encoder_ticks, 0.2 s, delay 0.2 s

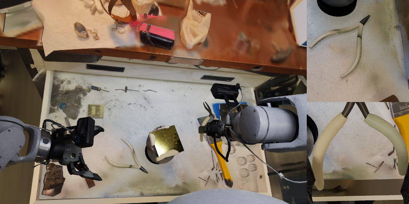R joints -131 69 120 -130 92 37 -5, 302 -149 170, 18 1 -98, 1 -100 -1, 86. L joints 75 -20 -41 -100 69 -51 27, 229 171 130, -5 -93 -36, -99 -2 17, 121. Camera 136 207 854, 33 -23 -92, -1 -97 24
561,2834,3411,574,3098,2472,1992,86,2906,1816,1581,907,2828,1463,2357,121

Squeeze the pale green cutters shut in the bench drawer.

461,2858,3392,573,3110,2443,1880,60,2906,1816,1581,907,2828,1463,2357,121
